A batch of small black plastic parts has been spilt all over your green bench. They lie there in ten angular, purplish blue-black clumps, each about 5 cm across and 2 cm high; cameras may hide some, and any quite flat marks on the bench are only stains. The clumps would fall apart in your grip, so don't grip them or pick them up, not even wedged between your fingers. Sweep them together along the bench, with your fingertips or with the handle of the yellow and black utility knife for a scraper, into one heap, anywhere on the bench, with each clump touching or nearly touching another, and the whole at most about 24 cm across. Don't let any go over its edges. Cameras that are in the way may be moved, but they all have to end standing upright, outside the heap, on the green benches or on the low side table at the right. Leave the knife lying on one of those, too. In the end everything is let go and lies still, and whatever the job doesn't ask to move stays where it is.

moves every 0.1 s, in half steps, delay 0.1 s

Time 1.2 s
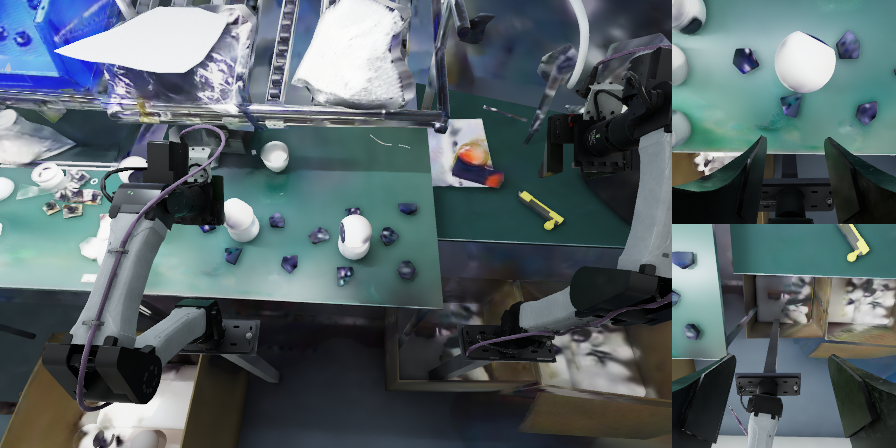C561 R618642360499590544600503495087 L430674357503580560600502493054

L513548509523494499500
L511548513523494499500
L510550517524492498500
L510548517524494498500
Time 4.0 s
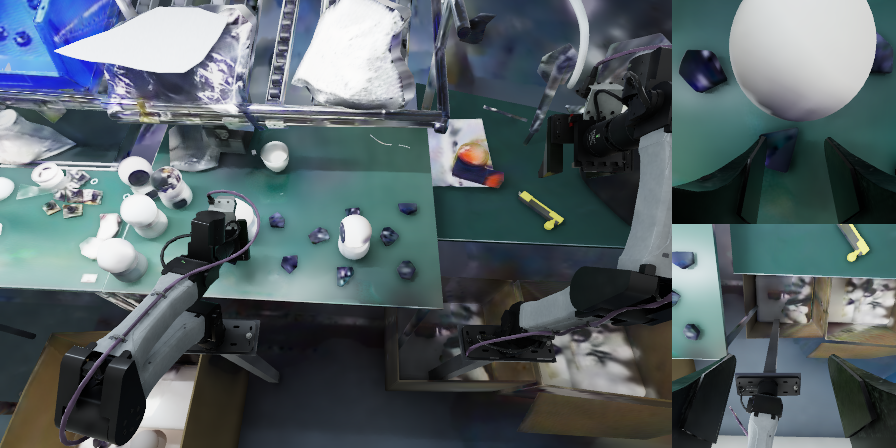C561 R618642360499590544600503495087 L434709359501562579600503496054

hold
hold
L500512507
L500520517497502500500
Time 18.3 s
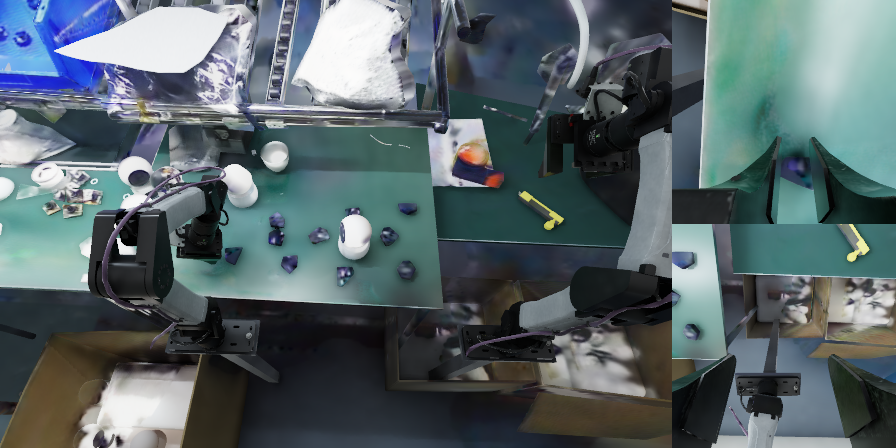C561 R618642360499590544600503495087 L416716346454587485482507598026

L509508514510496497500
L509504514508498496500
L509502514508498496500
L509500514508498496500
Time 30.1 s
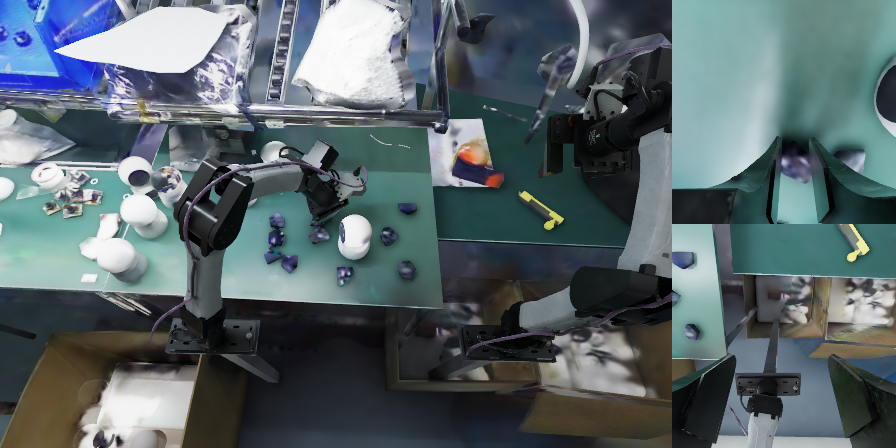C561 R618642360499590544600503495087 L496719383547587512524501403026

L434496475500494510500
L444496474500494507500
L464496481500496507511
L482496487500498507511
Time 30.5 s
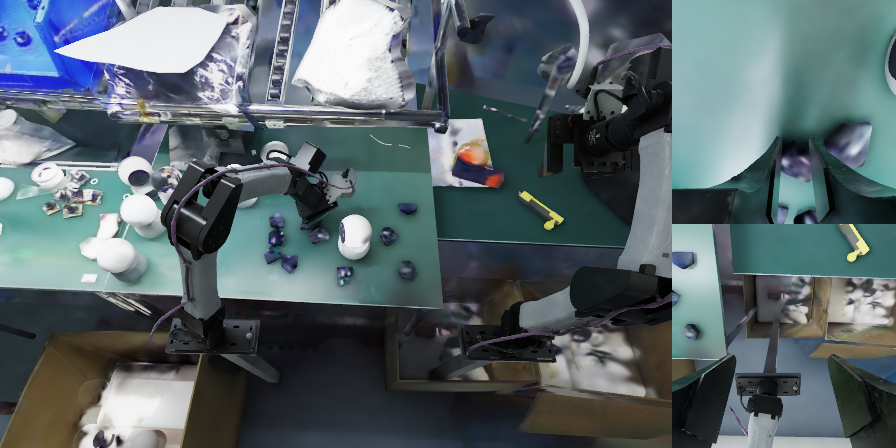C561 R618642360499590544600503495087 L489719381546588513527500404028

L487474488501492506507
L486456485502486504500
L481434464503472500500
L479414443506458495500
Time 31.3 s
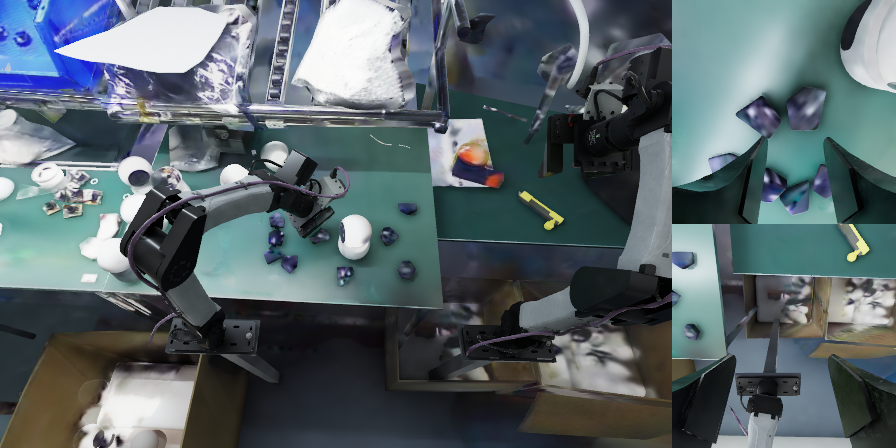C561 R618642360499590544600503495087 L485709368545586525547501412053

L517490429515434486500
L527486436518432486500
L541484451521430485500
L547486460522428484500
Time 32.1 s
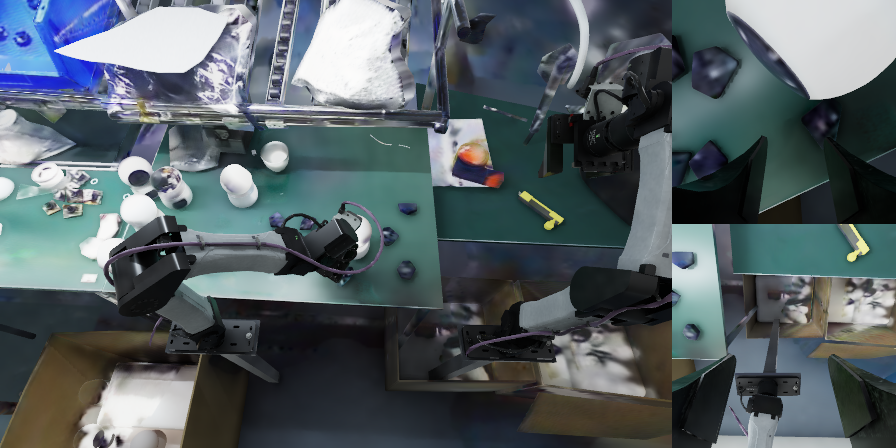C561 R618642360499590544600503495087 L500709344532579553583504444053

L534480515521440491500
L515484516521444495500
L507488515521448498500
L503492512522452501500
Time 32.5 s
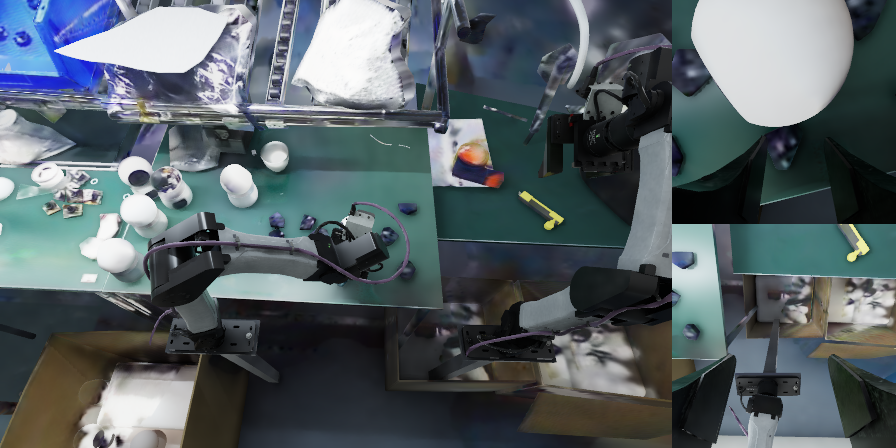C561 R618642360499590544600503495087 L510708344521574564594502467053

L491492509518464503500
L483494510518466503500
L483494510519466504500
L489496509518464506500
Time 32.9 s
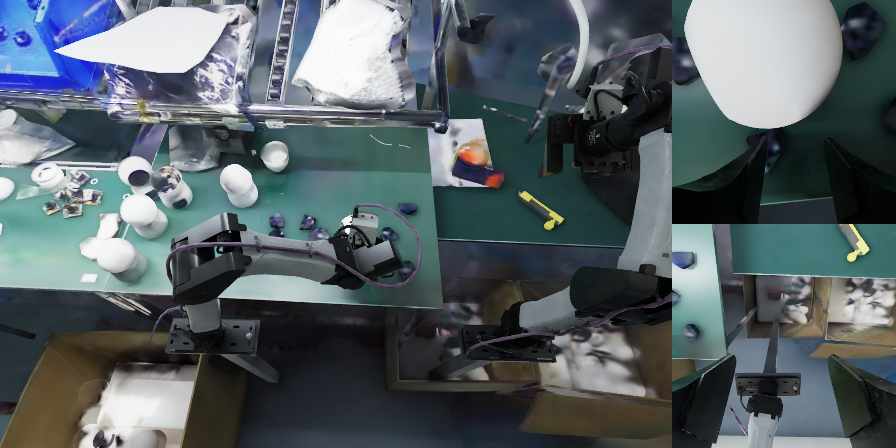C561 R618642360499590544600503495087 L513709345512571570598501482053

L488496506518468506500
L480498508520460507500
L474500508524452508500
L473498507523462509500
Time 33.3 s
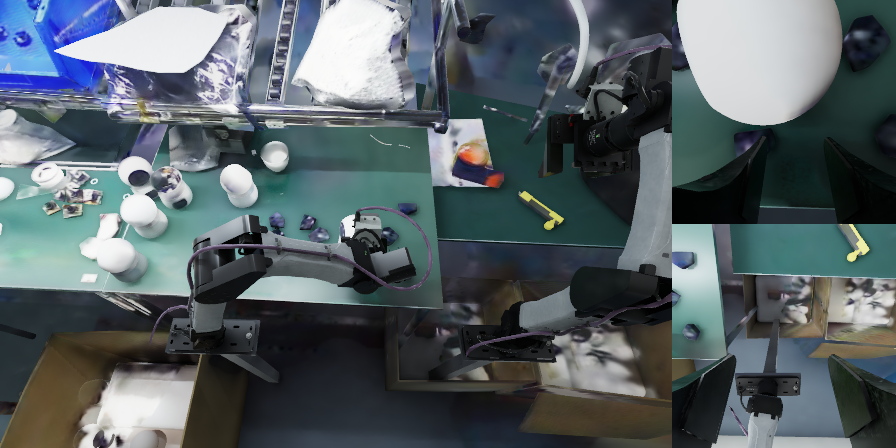C561 R618642360499590544600503495087 L516710344501568573600501498053

L464494506520474510500
L458484507517486510500
L467480508516492509500
L473482507513494509500
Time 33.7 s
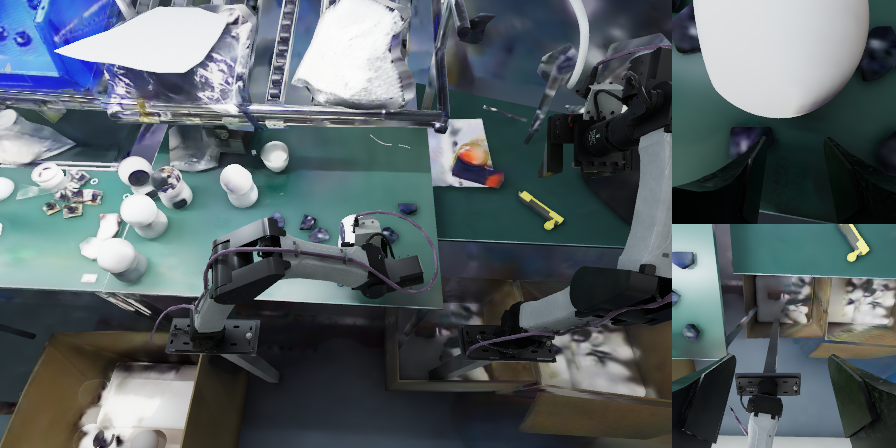C561 R618642360499590544600503495087 L515712344492566575599501510053

L474482508513496509500
L480484508511498508500
L486486505508500506500
L492490504505500504500
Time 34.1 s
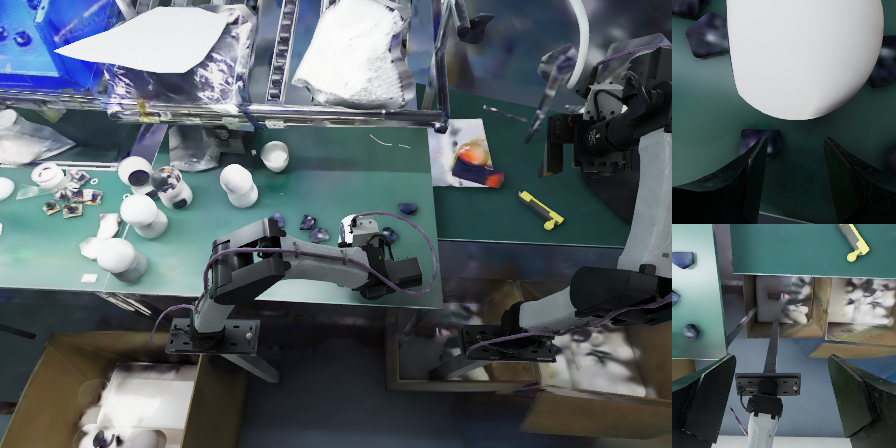C561 R618642360499590544600503495087 L513711345488563577599504512053

L496492502
L499494502
L500496500
L503496500
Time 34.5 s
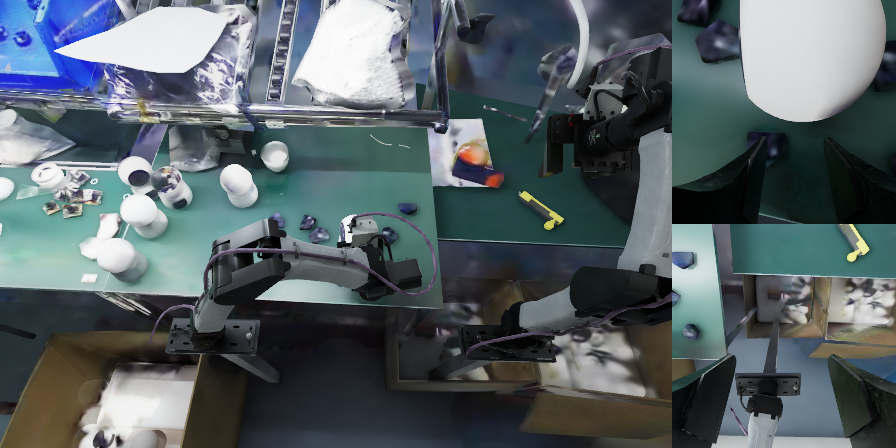C561 R618642360499590544600503495087 L512710345487561578599506512053

L503496500
L503496500
hold
hold
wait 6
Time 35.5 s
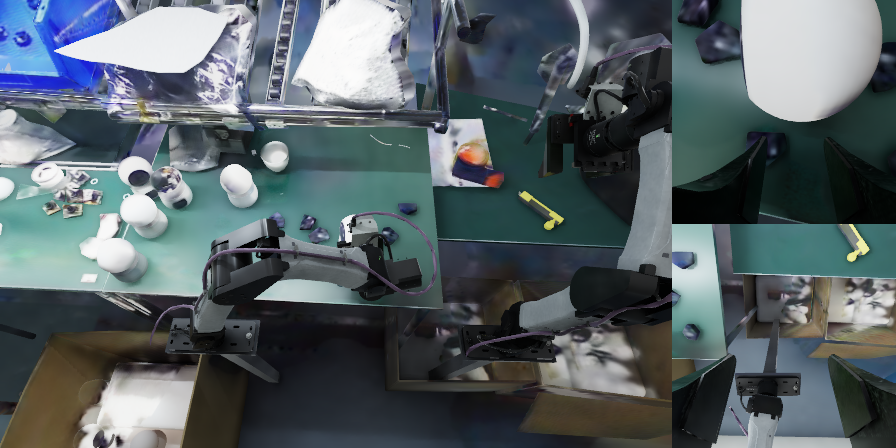C561 R618642360499590544600503495087 L512709345487561578599505512053

L499508512
L499516522
L498522530
L493530537
L488534541
L489536542
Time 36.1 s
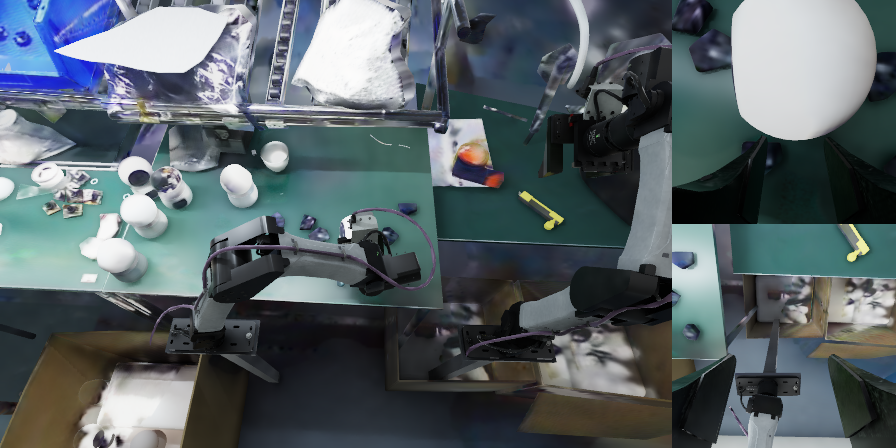C561 R618642360499590544600503495087 L512710349488561579599504512053

L490530547
L490528555
L489526559
L487524569
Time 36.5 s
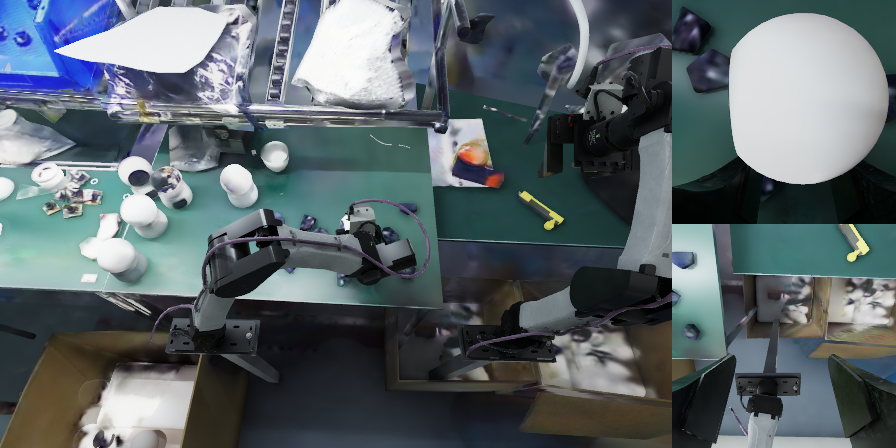C561 R618642360499590544600503495087 L511712355488561578599504512054

L483524574
L485524575
L483524574
L486526574
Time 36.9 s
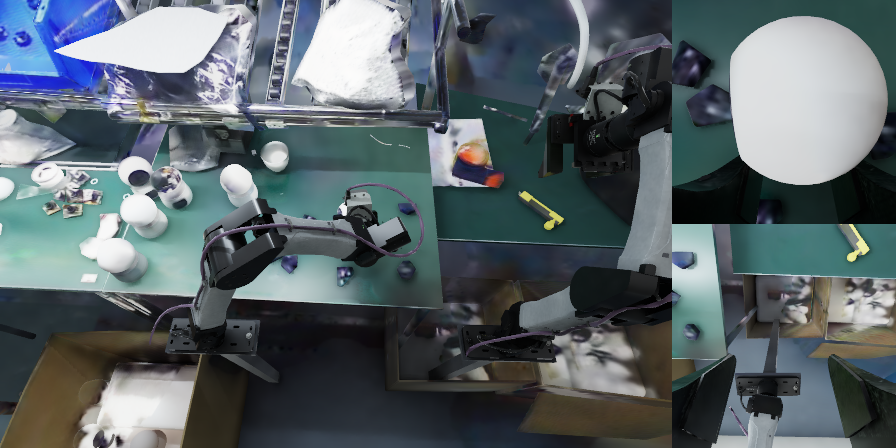C561 R618642360499590544600503495087 L510711365488562578599504512055

L489526573
L492528576
L494528577
L497528579
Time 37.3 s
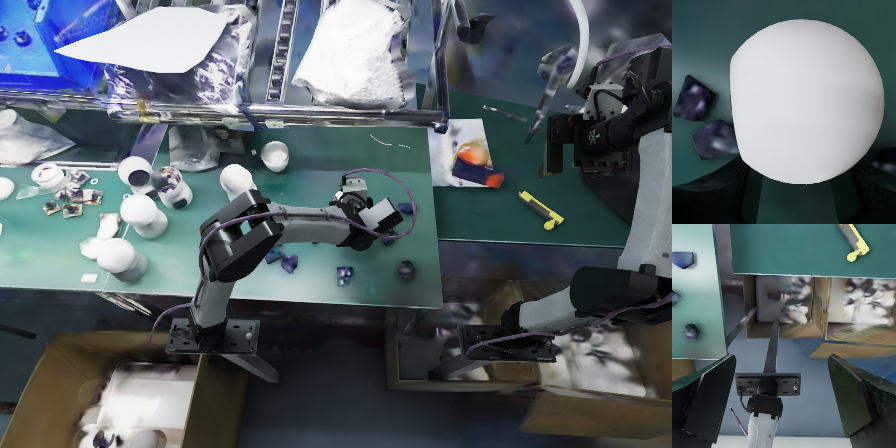C561 R618642360499590544600503495087 L508711374488562578599504512055

L497530582
L500528582
L500530579
L498532575
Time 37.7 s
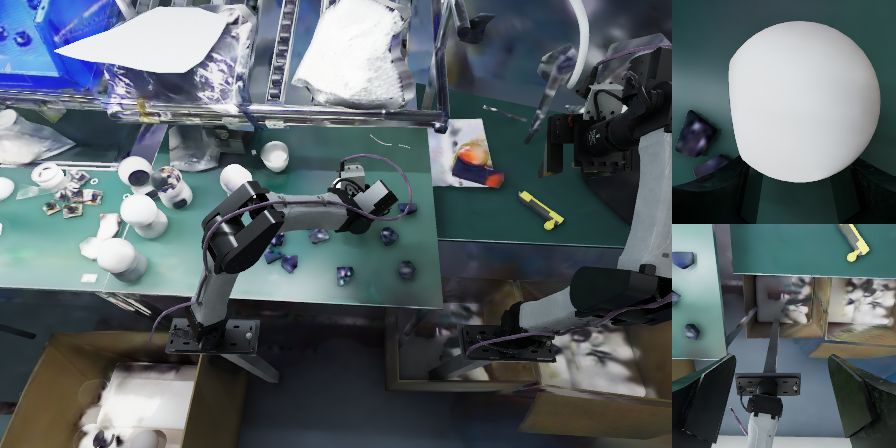C561 R618642360499590544600503495087 L506711384488562578599505512055

L500532564
L501530557
L504532532
L506528512
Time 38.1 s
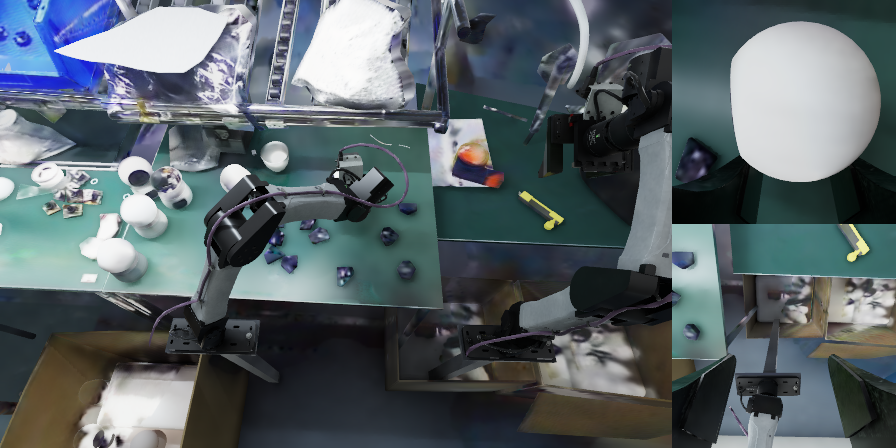C561 R618642360499590544600503495087 L506710391488562578599505511055

L507518490
L509506474
L521494471500516500471
L532482469498532499471
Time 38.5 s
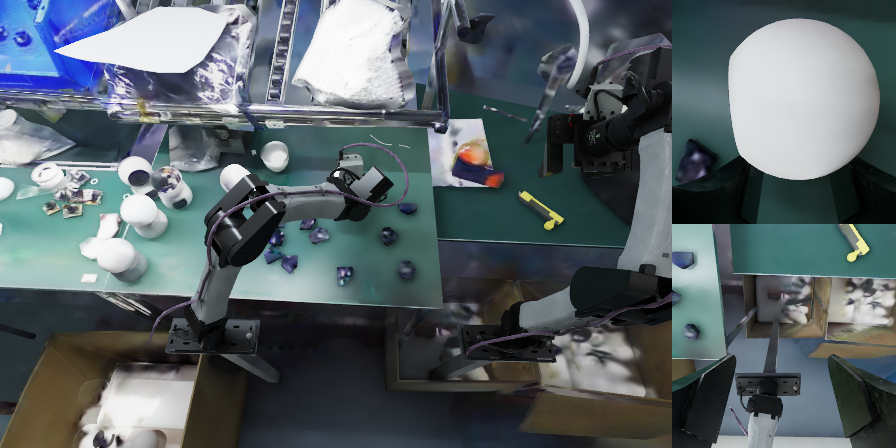C561 R618642360499590544600503495087 L506711390488562577599506511049

L550478472498544499483
L572478478498554496500
L594492479496558495500
L605502478495562496500
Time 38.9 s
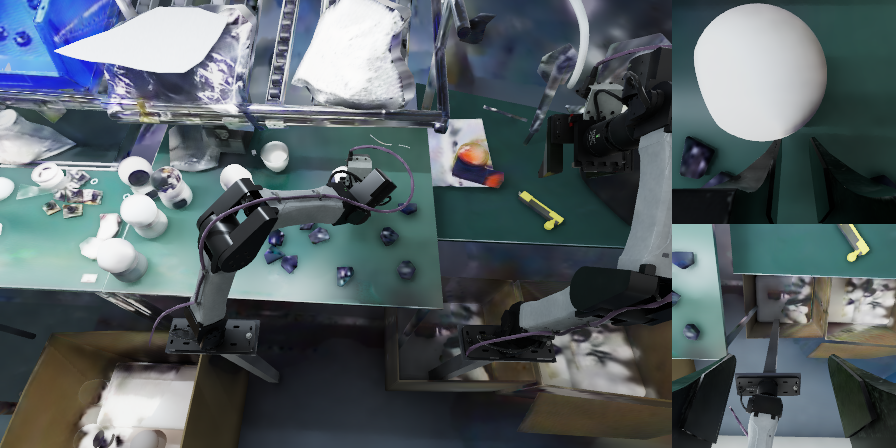C561 R618642360499590544600503495087 L512707386501564577599507492026

L615502485496562495500
L625502494497562493500
L600512501499548494500
L596528503497548498500
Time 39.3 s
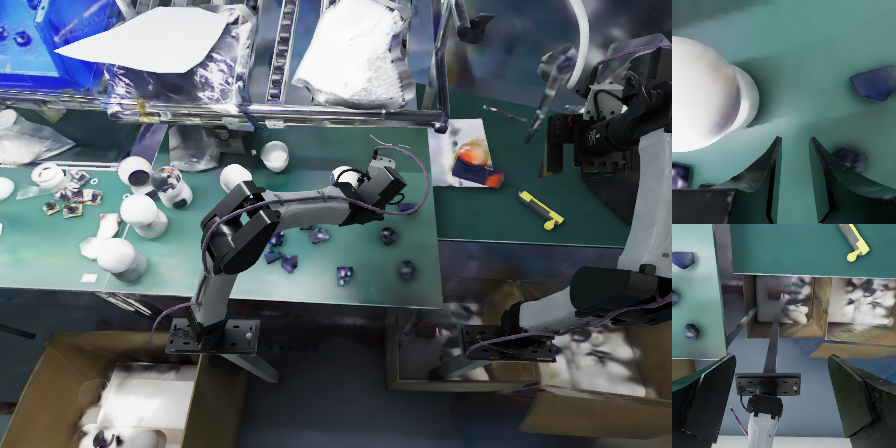C561 R618642360499590544600503495087 L525703384522565573594505466026

L598534504494552501500
L588528505497542498500
L589528507496546499500
L589530510494550501500
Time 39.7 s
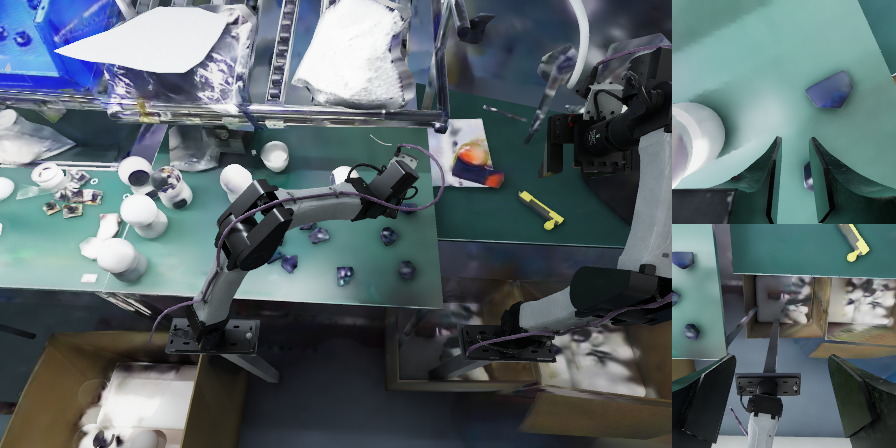C561 R618642360499590544600503495087 L537704385536566566586505449026

L579532510494542501500
L575538512495546504500
L575544515493552507500
L564542517494542505500
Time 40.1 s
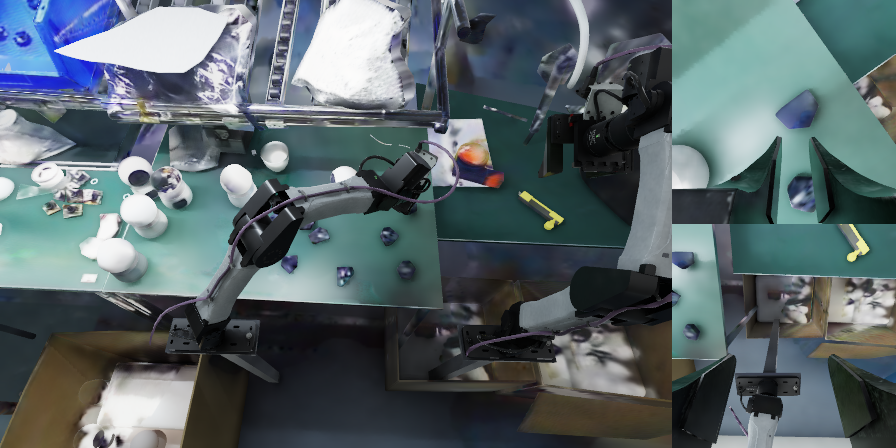C561 R618642360499590544600503495087 L549702387548566558574505433026

L556550521493544507500
L546556521491544509500
L547554524493542507500
L525572513493540507500
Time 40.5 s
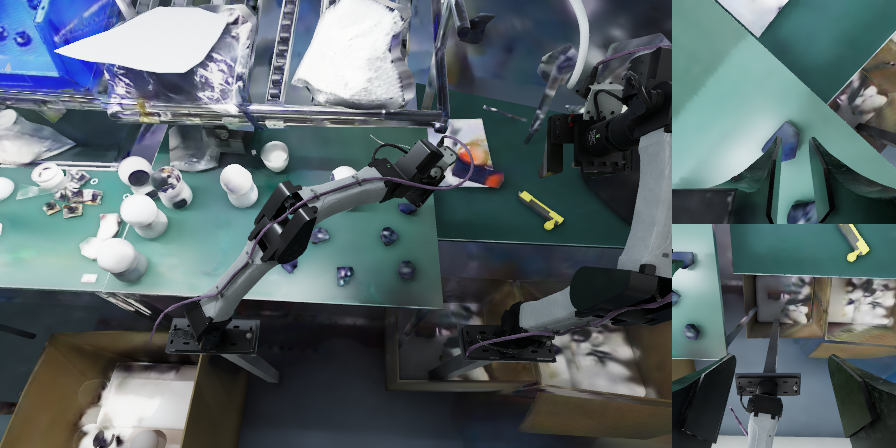C561 R618642360499590544600503495087 L560702391558566548560505420026

L509584501491538509500
L504588498491536506500
L508580503492532504500
L508568506494526501500
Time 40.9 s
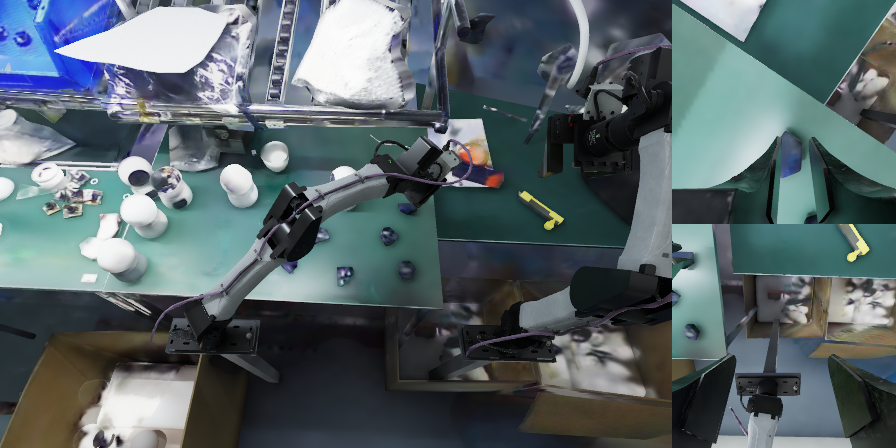C561 R618642360499590544600503495087 L562707392562569537547505412026

L508558506496524499500
L506556502495522496500
L505558504495520496500
L505564504494516498500
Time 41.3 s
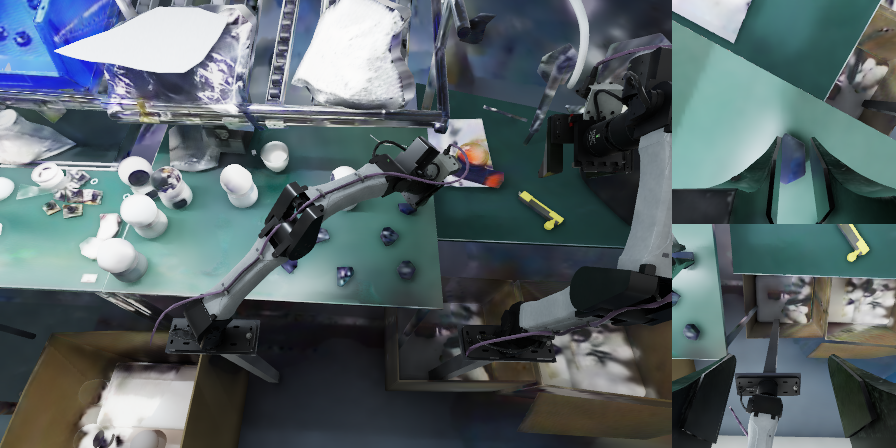C561 R618642360499590544600503495087 L562710392564570531539505408026

L504568505496512499500
L505566504496510499500
L504564505494508498500
L504564505494508498500
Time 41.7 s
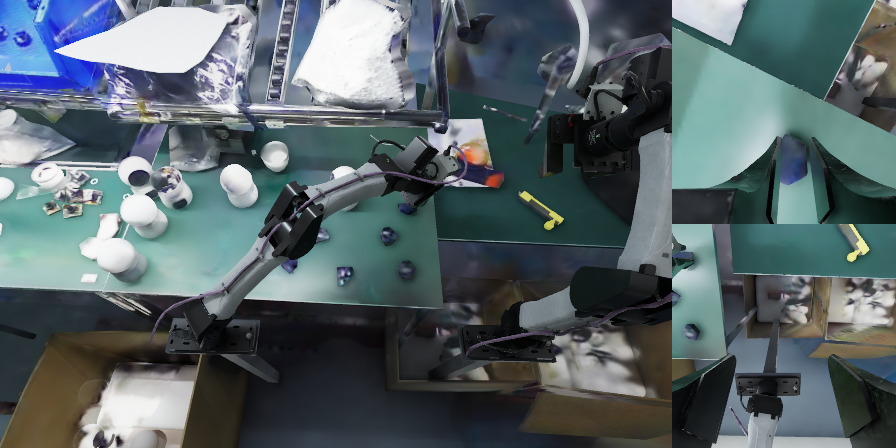C561 R618642360499590544600503495087 L562710392565570529536505407026

L504564505494506498500
L504562505494506498500
L502558504496504499500
L502536504
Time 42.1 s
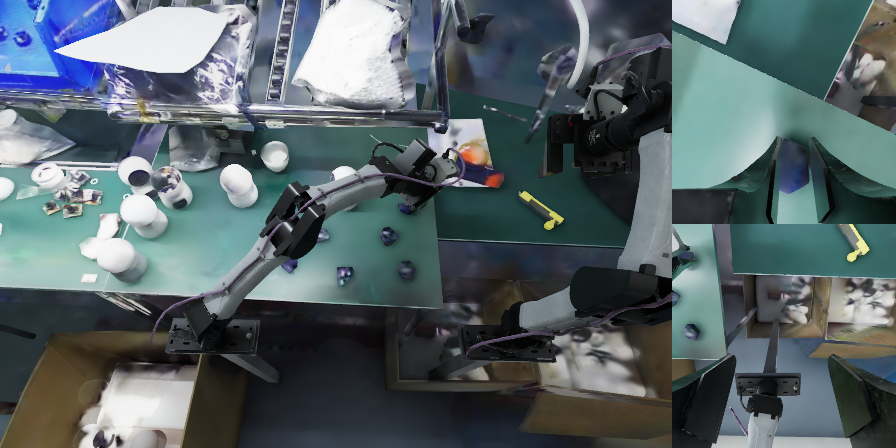C561 R618642360499590544600503495087 L562715392566571527535503406026

L508506503
hold
hold
hold
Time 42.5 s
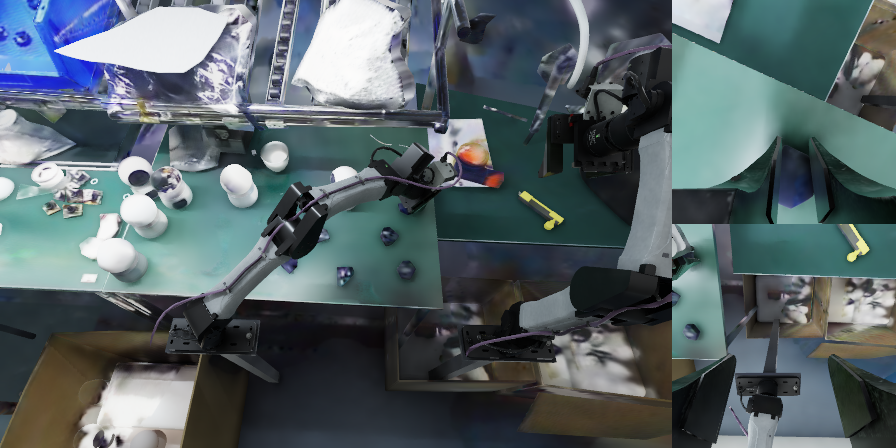C561 R618642360499590544600503495087 L562718392567570526534502406026

hold
L486500502499494502500
L473498503499490502500
L457498494499486502500
L440498484496482505500
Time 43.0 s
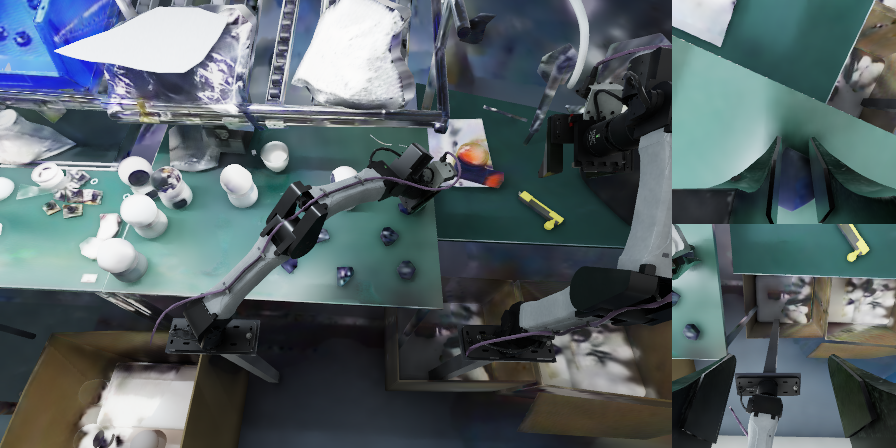C561 R618642360499590544600503495087 L563718392569568527534503406026

L427498474496484509500
L424500469493488513500
L422500468495492514500
L419502468494496515500
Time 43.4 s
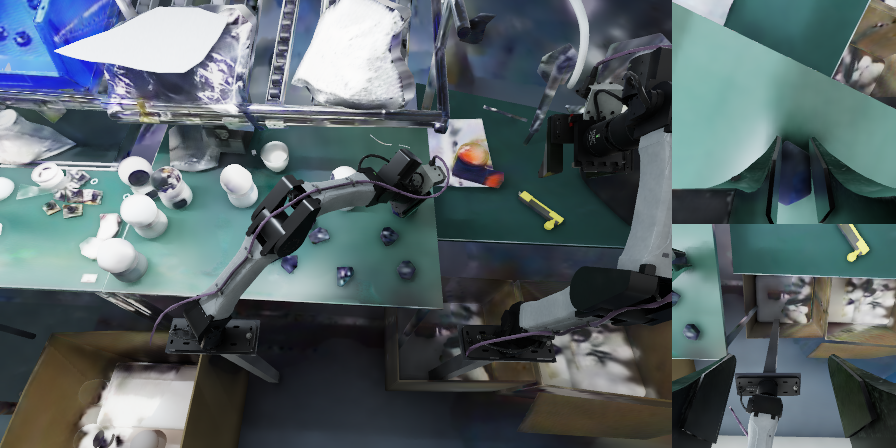C561 R618642360499590544600503495087 L555718389569567528536503407026

L415502468493498517500
L414502469493498517500
L410502467493500517500
L410502464493500517500
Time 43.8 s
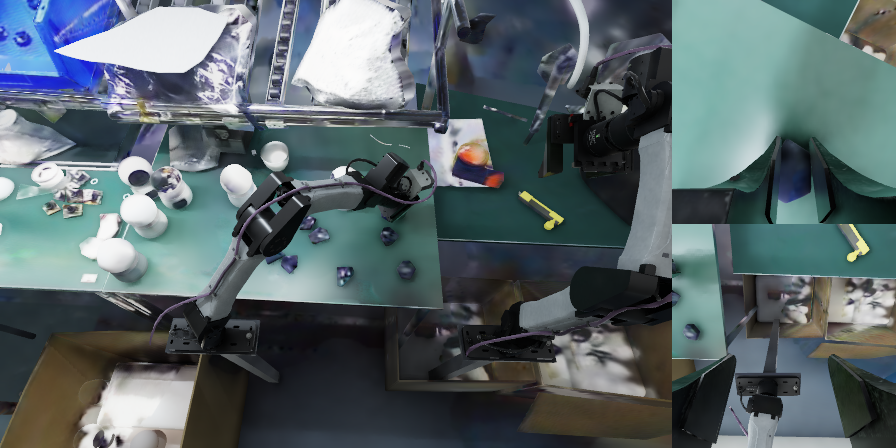C561 R618642360499590544600503495087 L547718386567569528536503407027

L412502461493502517500
L415500461493504517500
L416502459493506517500
L415500458493506517500
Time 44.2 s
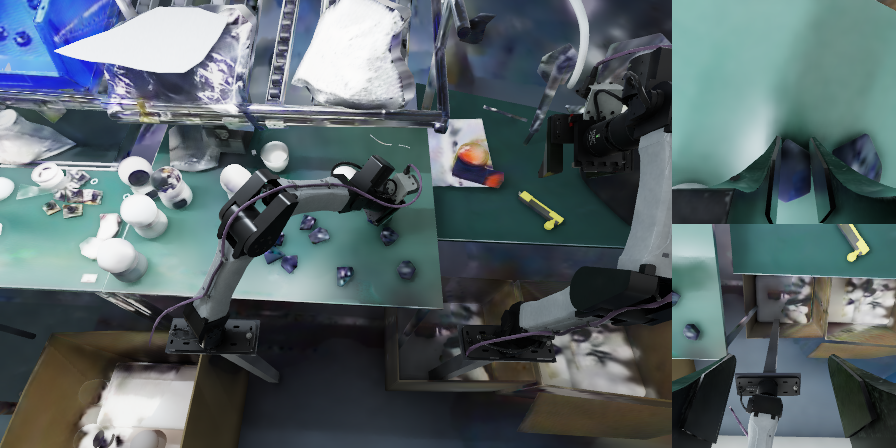C561 R618642360499590544600503495087 L537718383565571527535503406027

L413502457493506517500
L411502455491506519500
L411500455491506519500
L411500455491506519500
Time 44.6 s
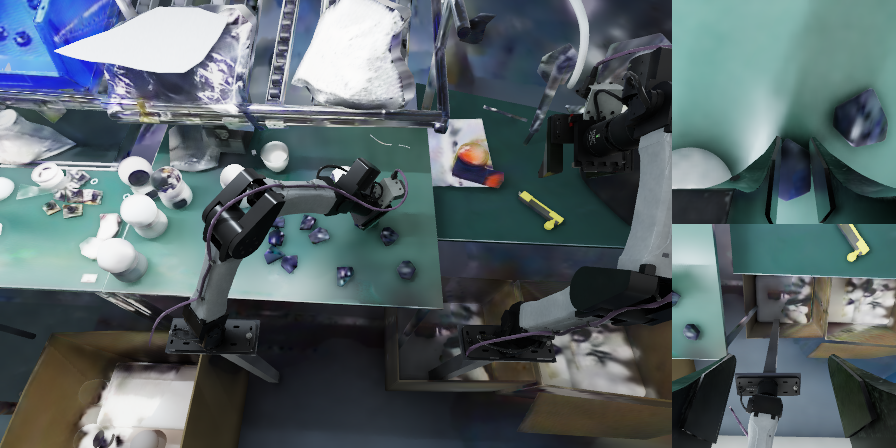C561 R618642360499590544600503495087 L528718379564573525533503406027

L410500454490506517500
L411500453491506516500
L410500454491506516500
L411500453493506517500
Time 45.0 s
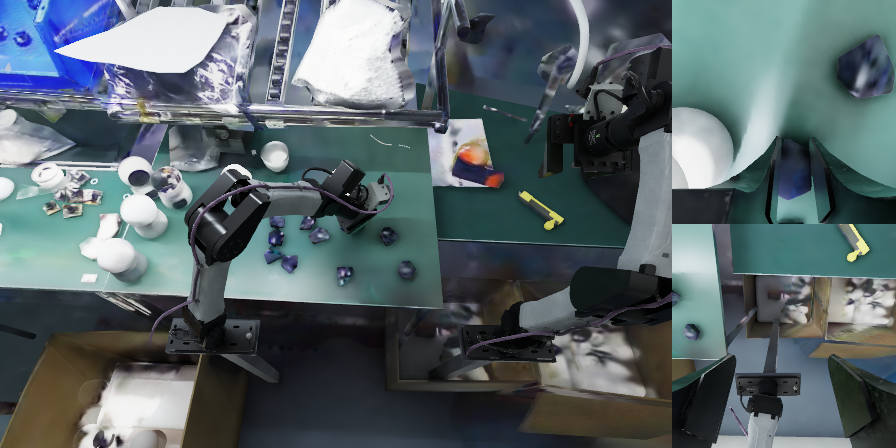C561 R618642360499590544600503495087 L518718376562575522530503405027

L412500454493506517500
L412500454491506519500
L412500454490506517500
L411500455490506517500
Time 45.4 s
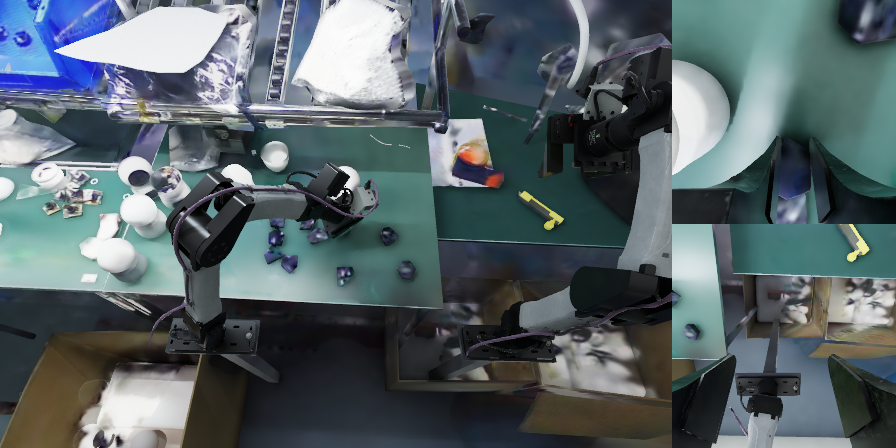C561 R618642360499590544600503495087 L508718373560577521528504404027

L414500455491506516500
L420498457491506516500
L432498461491506516500
L441498465491506513500
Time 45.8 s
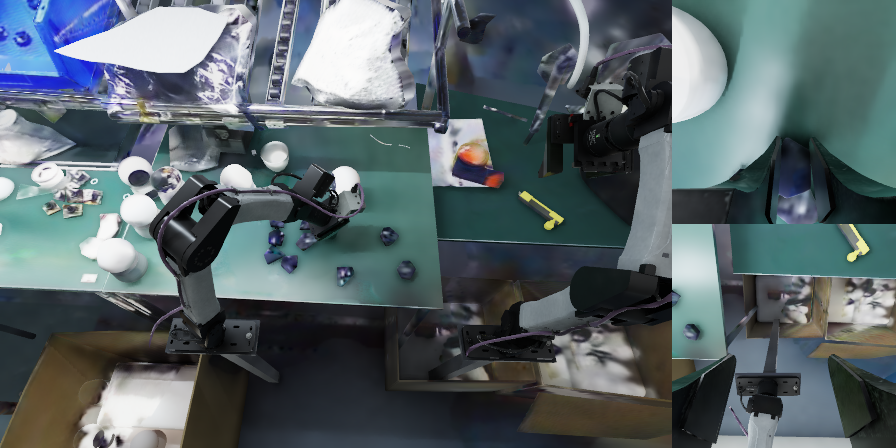C561 R618642360499590544600503495087 L499718371558579519526504403027

L463496469492504511510
L478496472492502511510
L486476468492506511507
L490458463492510511500
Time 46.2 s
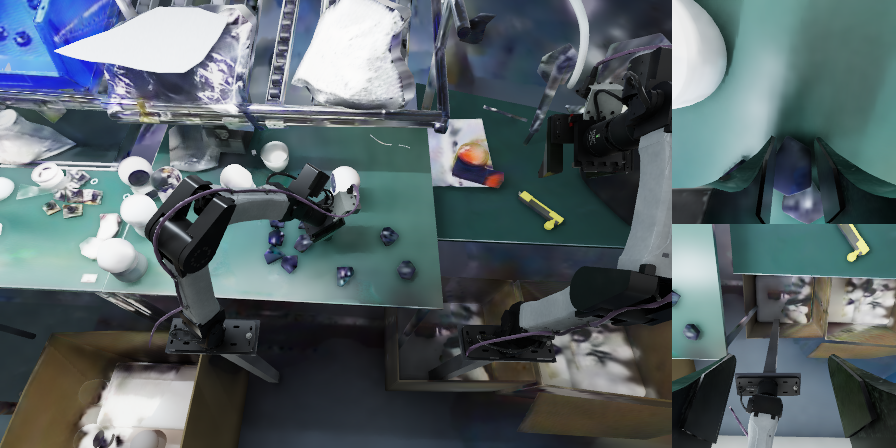C561 R618642360499590544600503495087 L497718370557580518524504403036

L507438443492520514500
L530418428496532512500
L549420415501536508489
L552434412503536507489
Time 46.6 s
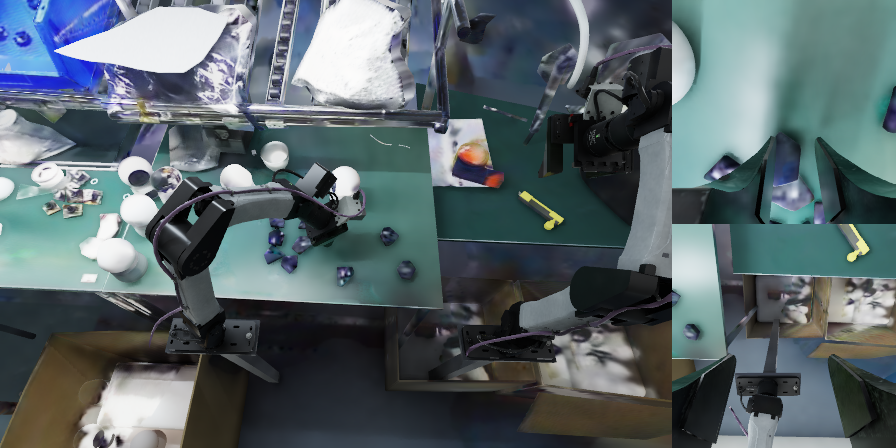C561 R618642360499590544600503495087 L499715363553584508514500401035

L541454416501530508493
L542462422501528508500
L546464427503526507500
L549466429505526506500
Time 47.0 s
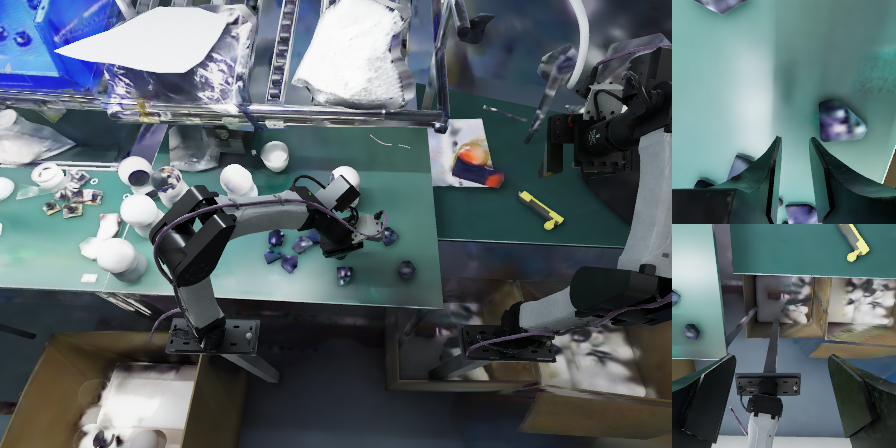C561 R618642360499590544600503495087 L508712350552585498496500400026

L547480428504526508500
L542492432503524512500
L533498440503522512500
L519492460503516510500
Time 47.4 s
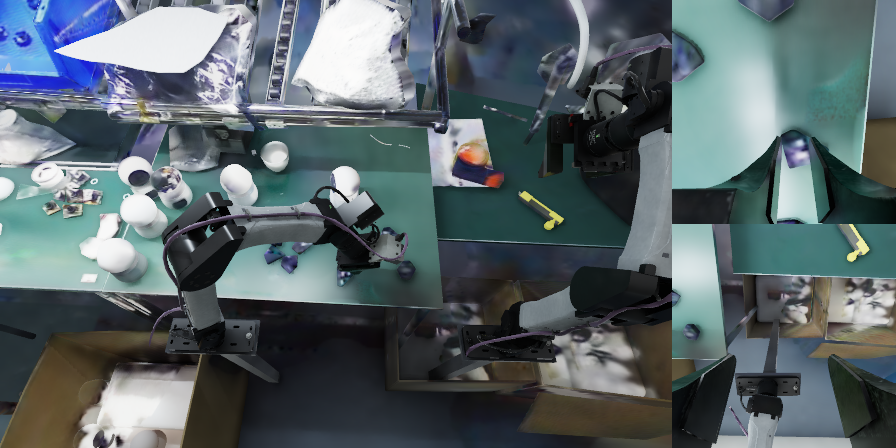C561 R618642360499590544600503495087 L518711339550586491481501402026

L503500475504514508500
L494508488505516506500
L491516491504516508500
L489516487504516508500
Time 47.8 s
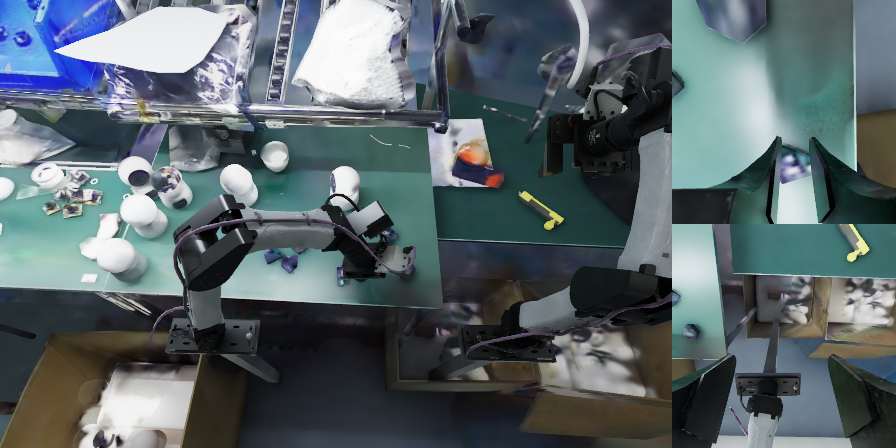C561 R618642360499590544600503495087 L520714336547587488474501404026

L491510486503514507500
L492506487502514504500
L492508487502512504500
L491510486502512504500
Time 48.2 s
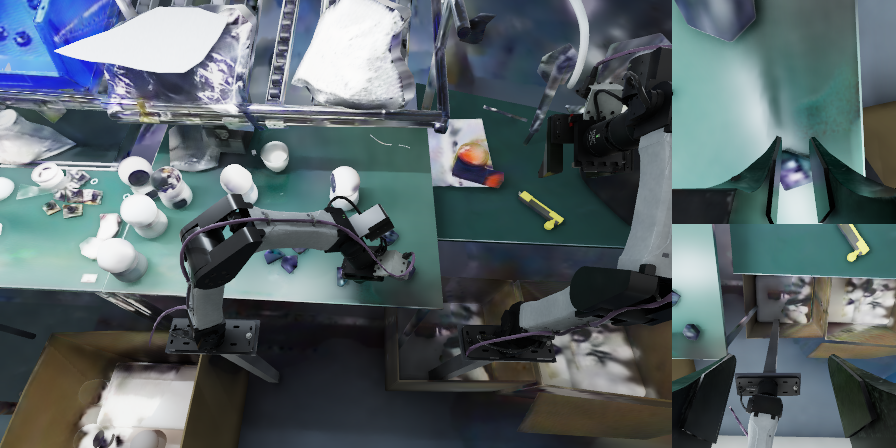C561 R618642360499590544600503495087 L520717336545588486468501405026

L491510486500510503500
L491510486500506503500
L492506484
L493500485
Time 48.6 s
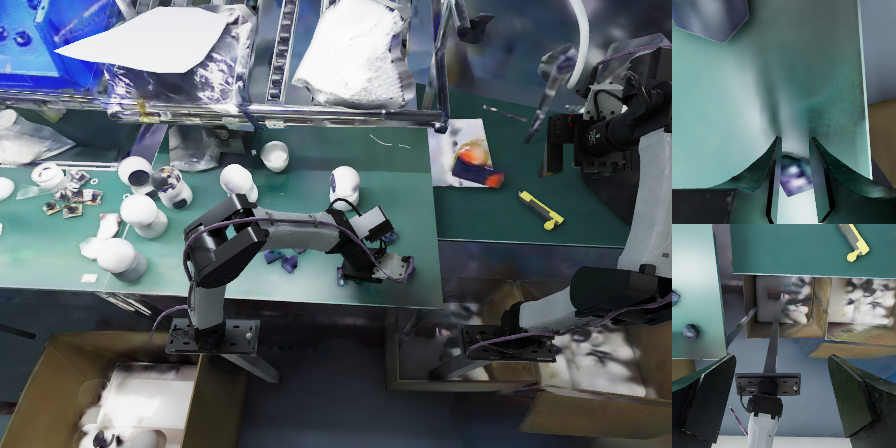C561 R618642360499590544600503495087 L519719336544589486466502406026

L493498485
L493498485
L493498485
L493498485
L493498485
L493498485
L480496483499512502500
L467496481499520502500
L449496488498528503500
